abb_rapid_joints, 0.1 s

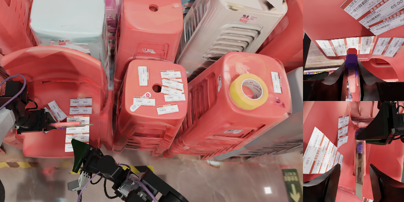R joints 48 114 32 65 -14 -96, 300 95 100, 44 85 -28, 11 26 96, 54. L joints 2 116 83 -56 13 -87, 381 192 84, 3 -23 -97, 100 -2 4, 16. Camera 141 -26 975, 35 -18 -92, -7 -98 17
T_ROB_R: MoveAbsJ [47.9,113.6,31.8,64.6,-14.2,-95.7], vmax, fine, tool0;
T_ROB_R: g_MoveTo 53.5;
T_ROB_L: MoveAbsJ [2.1,116.0,83.2,-55.9,13.1,-86.8], vmax, fine, tool0;
T_ROB_L: g_MoveTo 16.0;

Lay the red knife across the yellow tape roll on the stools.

T_ROB_R: MoveAbsJ [47.8,113.7,31.0,66.4,-12.7,-96.4], vmax, fine, tool0;
T_ROB_R: g_MoveTo 54.2;
T_ROB_L: MoveAbsJ [2.6,117.6,83.2,-62.1,13.9,-87.4], vmax, fine, tool0;
T_ROB_L: g_MoveTo 0.0;
